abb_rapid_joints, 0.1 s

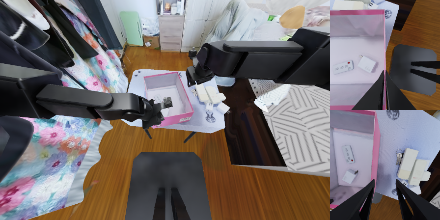R joints -79 33 93 -111 -86 -59 69, 551 -116 144, 21 6 -98, 32 -95 1, 47. L joints 69 -42 -105 128 62 13 -43, 387 37 95, 12 -55 -82, -98 -20 -1, 2. Torso joints 120. Base. Camera 220 24 472, 49 0 -87, 0 -100 0
T_ROB_R: MoveAbsJ [-79.3,33.2,92.8,-111.0,-85.5,-59.3,69.0], vmax, fine, tool0;
T_ROB_R: g_MoveTo 47.5;
T_ROB_L: MoveAbsJ [69.4,-41.5,-105.4,128.4,61.6,13.4,-43.4], vmax, fine, tool0;
T_ROB_L: g_MoveTo 2.5;
Set_torso [120.0];
Set_base [0.0,0.0,0.0];

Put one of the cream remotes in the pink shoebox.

T_ROB_R: MoveAbsJ [-79.0,35.6,92.7,-111.6,-85.5,-58.2,68.4], vmax, fine, tool0;
T_ROB_R: g_MoveTo 47.9;
T_ROB_L: MoveAbsJ [69.5,-41.5,-105.3,128.4,61.6,13.2,-43.1], vmax, fine, tool0;
T_ROB_L: g_MoveTo 0.0;
Set_base [0.0,0.0,-0.1];
